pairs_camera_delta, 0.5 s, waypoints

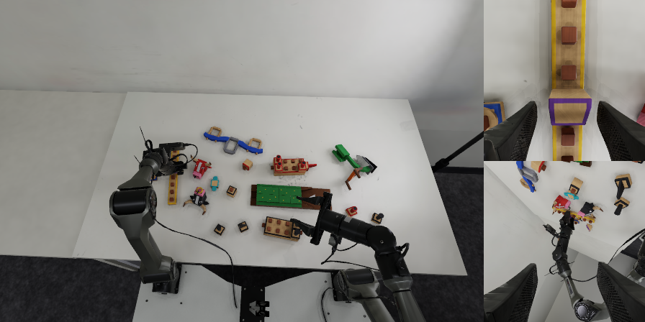R 164 141 762, -75 -21 63, -26 97 1, 60. L -284 44 1086, 1 26 97, 100 -7 1, 60. Camera 996, -1 -48 -88

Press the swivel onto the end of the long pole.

R: position x=+0 y=+0 z=+0 rotation rx=+0.0 ry=-0.1 rz=+0.1 grip=+1 | L: position x=-24 y=-9 z=-40 rotation rx=-1.7 ry=-0.7 rz=-0.7 grip=-1
